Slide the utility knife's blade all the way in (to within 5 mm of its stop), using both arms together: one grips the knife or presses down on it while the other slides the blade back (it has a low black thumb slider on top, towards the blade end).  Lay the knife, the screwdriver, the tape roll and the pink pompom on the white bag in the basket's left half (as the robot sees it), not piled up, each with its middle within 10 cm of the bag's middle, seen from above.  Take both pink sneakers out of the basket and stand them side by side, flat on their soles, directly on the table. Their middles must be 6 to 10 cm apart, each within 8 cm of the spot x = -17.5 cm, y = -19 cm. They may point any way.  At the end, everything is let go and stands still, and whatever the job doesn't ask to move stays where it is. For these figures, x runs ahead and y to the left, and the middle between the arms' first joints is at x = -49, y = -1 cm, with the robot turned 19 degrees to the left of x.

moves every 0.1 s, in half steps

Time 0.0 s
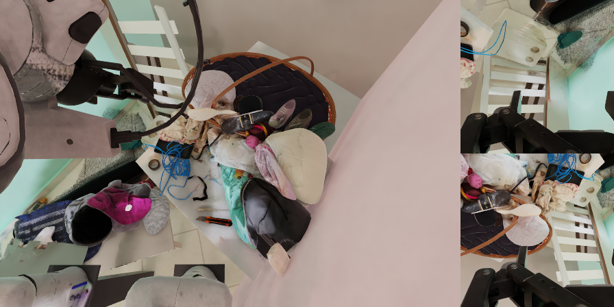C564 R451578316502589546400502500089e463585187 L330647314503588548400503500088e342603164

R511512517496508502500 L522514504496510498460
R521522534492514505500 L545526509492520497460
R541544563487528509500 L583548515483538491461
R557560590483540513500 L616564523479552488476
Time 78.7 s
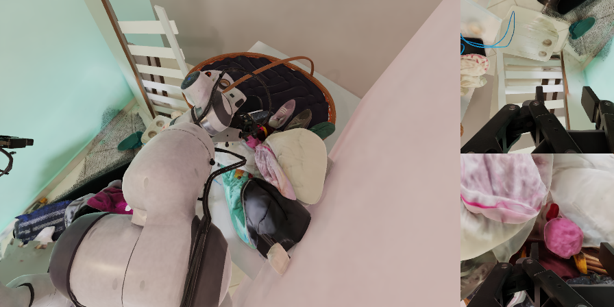C564 R517684357552585499417551522067e472578250 L339646332507588546401500515045e306596186

R505506510
R502506506
R500504504
hold
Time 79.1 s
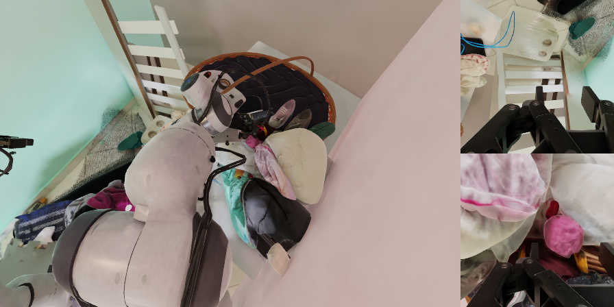C564 R518685358553585500418552523067e473579251 L339646332507588546401500515045e306596186

hold
R500496502
R500496502
R500496502
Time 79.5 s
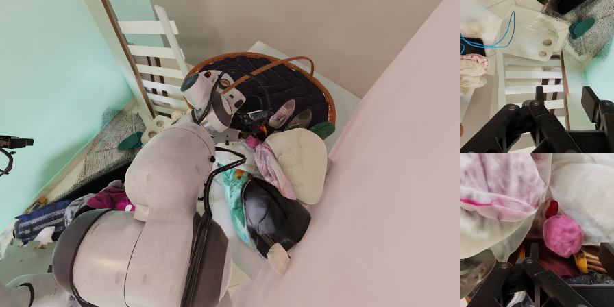C564 R518685358553585500418552523067e473579251 L339646332507588546401500515045e306596186

R500496500
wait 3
R510514497
R518528497
R522536496
R520542496
R518542495
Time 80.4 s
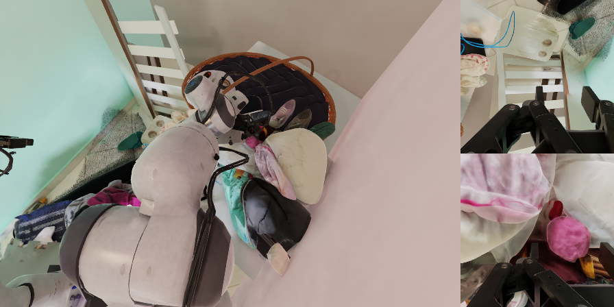C564 R520687358554584499418552523067e473579253 L339646332507588546401500515045e306596186

R513536493
R511530493
R508524493
R508522493
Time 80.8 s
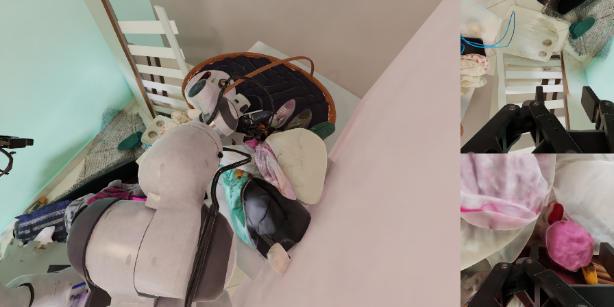C564 R522691358554584499418552523067e474580255 L339646332507588546401500515045e306596186

R509522493
R512524495
R510522495
R506518496
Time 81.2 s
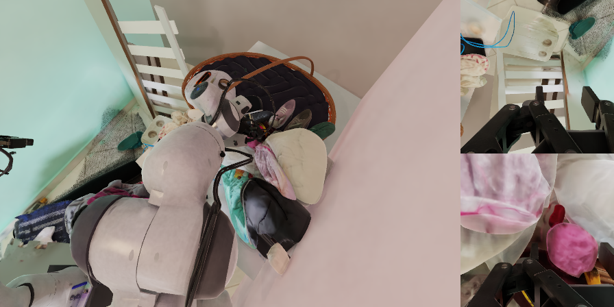C564 R524693358554584499418552523067e475580256 L339646332507588546401500515045e306596186

R502514496
R502510494
R502506494
R500504496
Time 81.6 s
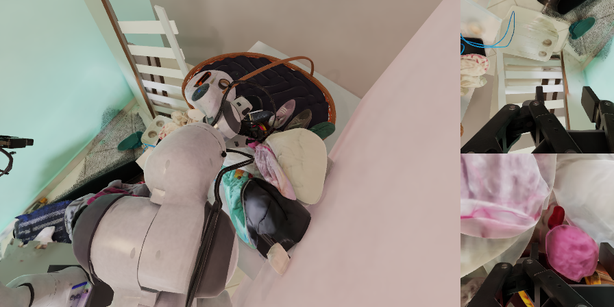C564 R524695358553585500418552523067e475581256 L339646332507588546401500515045e306596186

R500502496
R498500496
R498500496
R498500496
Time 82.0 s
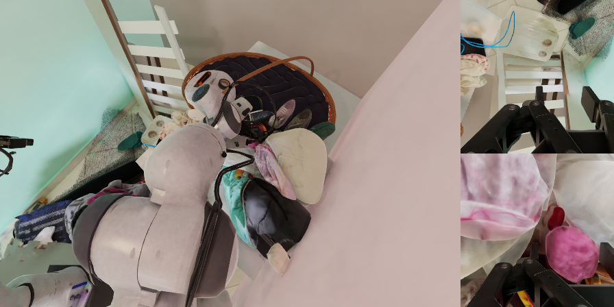C564 R524695358553585500418552523067e475581256 L339646332507588546401500515045e306596186

hold
hold
hold
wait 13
R500496500500500500460
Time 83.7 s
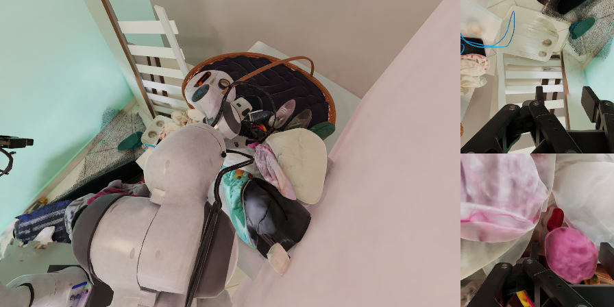C564 R524695358553585500418552523066e475581256 L339646332507588546401500515045e306596186

R500498498500500500460
R500498498500500500460
R500500498500500500460
R500502498500500500460
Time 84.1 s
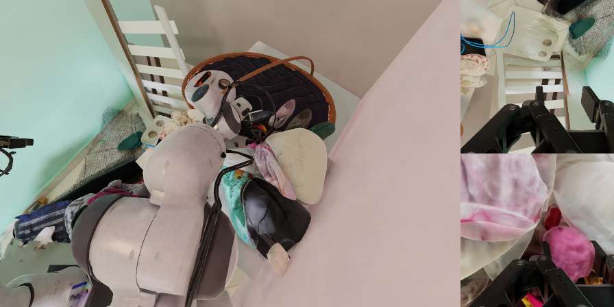C564 R524695358553585500418552523045e475580255 L339646332507588546401500515045e306596186

R500502500500500500460
R500500500500500500460
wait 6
R488482501
R476464500
R456432499
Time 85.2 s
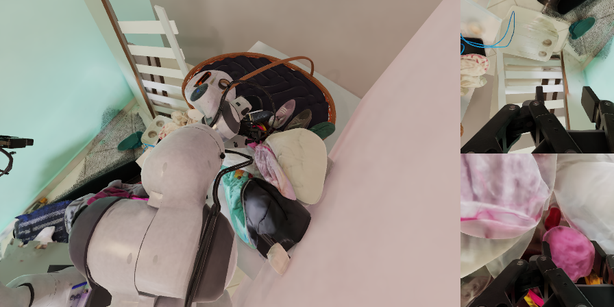C564 R523692358554584500418552523044e474580254 L339646332507588546401500515045e306596186

R438406499
R418378500
R402360502498500506490
R392354508497500508490
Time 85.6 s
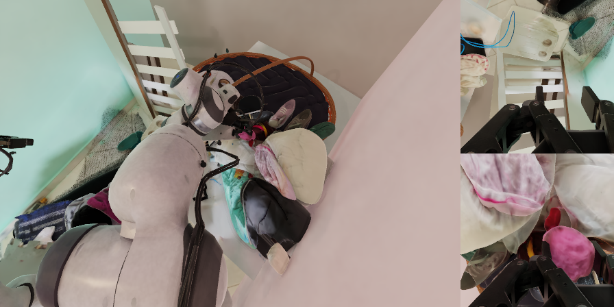C564 R513674357557582501420555525044e471577246 L339646332507588546401500515045e306596186

R387354515495498508490
R387380541495484510490
R389406567493472511490
R392446603493452511490
